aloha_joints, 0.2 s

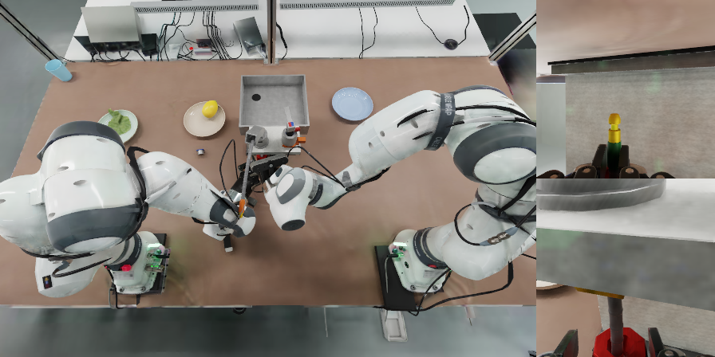R joints 30 33 44 -123 -117 113 139, 341 53 142, 85 28 -45, 31 -95 0, 58. L joints -75 29 2 -143 135 103 5, 337 55 102, 86 -49 -12, 49 87 0, 10. Camera -54 20 937, 35 1 -94, -1 -100 -1
[-1.309, 0.513, 0.034, -2.499, 2.365, 1.790, 0.082, 0.12, 0.528, 0.573, 0.773, -2.146, -2.043, 1.968, 2.421, 0.68]

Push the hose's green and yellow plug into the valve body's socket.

[-1.310, 0.505, 0.034, -2.506, 2.361, 1.783, 0.082, 0.00, 0.528, 0.573, 0.773, -2.146, -2.043, 1.968, 2.421, 0.68]
